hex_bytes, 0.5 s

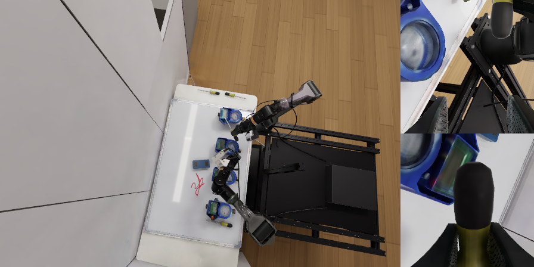R 194 1070 267, -66 68 -32, -61 -73 -31, 18. L 179 1050 139, 44 58 68, 52 -79 33, 38. Camera 1288, 0 97 24, 100 0 0

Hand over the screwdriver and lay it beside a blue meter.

8748097A874486F6E9FFF86B8998D777B7E880D9E2
